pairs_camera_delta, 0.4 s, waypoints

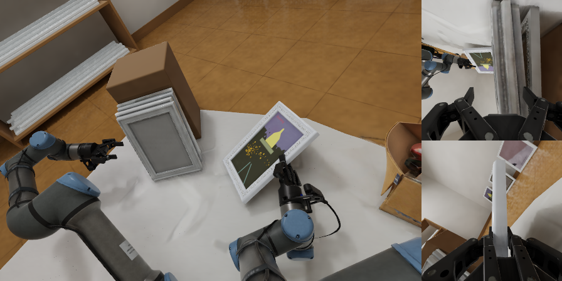R 264 68 831, 5 -81 58, 73 42 53, 25. L -408 43 1050, 100 -3 -3, 1 -59 81, 87. Camera 881, -31 -61 -73

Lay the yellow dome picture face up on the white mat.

R: position x=+34 y=+39 z=+29 rotation rx=-5.2 ry=-7.7 rz=+16.3 grip=-25 | L: position x=+0 y=+0 z=+0 grip=-1
